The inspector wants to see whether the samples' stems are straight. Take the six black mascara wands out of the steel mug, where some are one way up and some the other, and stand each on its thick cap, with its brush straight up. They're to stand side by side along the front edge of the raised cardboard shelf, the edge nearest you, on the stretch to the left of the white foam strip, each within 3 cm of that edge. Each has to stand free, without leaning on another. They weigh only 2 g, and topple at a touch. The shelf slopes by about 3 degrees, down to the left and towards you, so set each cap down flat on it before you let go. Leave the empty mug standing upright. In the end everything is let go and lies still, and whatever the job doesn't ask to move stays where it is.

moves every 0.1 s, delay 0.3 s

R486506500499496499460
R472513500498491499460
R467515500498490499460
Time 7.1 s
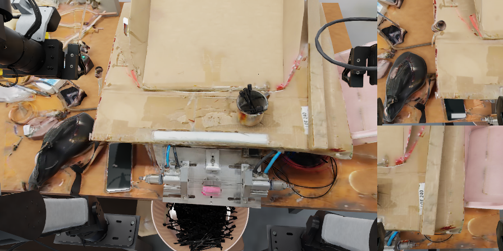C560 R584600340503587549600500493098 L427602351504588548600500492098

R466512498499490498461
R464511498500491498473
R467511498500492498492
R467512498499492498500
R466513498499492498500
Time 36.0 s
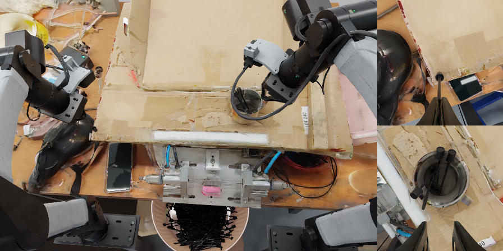C560 R539621344475594523556495582024 L427635342513596523591497459004

hold
hold
hold
hold
hold
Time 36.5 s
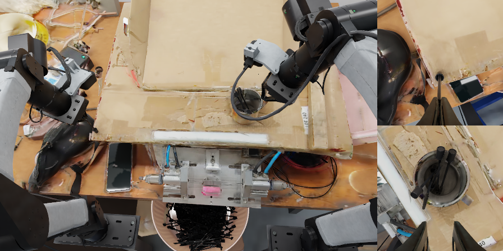C560 R539621344475594523556495583024 L427637342513596523591497459004

hold
hold
hold
hold
hold
hold
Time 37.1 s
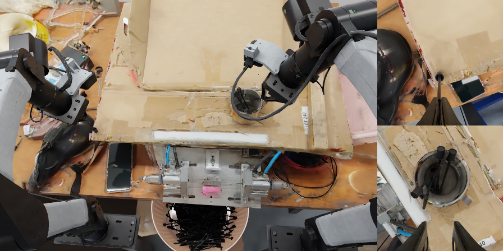C560 R539621344475594522556495583024 L427637342512597523592498460004

L500500500500500501523
L500500500500500501523
L500500499500500500515
hold
hold
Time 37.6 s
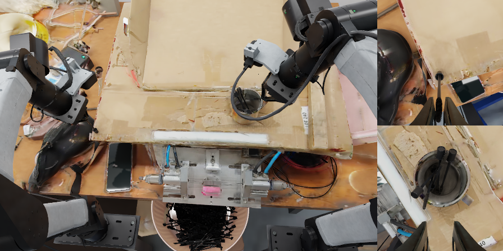C560 R539620344475594522556496583024 L427637342512597523591499460018

hold
R495505499503502495500 L500497500501500500500
R490510497507503490500 L499494500502500501500
R488512497510505485500 L499489501504500501500
R493513498511508482500 L499484502506500501500
R496513501512511481500 L498477503509500502500
R497513503513512480500 L498471504511500502500
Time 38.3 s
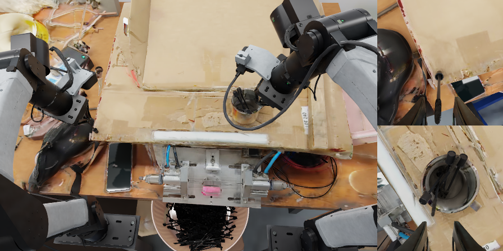C560 R535622343476594524555493583024 L427637342512597523591499460025

R498511504514512480500 L498465503513500503500
R498509506515512481500 L498463502513500503500
R502506509512511485500 L498471501510500502500
R506504511509509490500 L497474501509500502500
R507504512506507493500 L497476500508500502500
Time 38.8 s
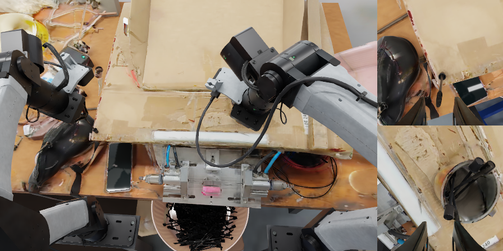C560 R528628338496594535553472580024 L427632342510595531591504460025

R505503510504504495500 L498475500508500502500
R503503508503503496500 L498476501508500502500
R502503508502502496500 L497478501507500501500
R501503507502502496500 L497479500507500501500
R501503507502501496500 L498479500507501501500
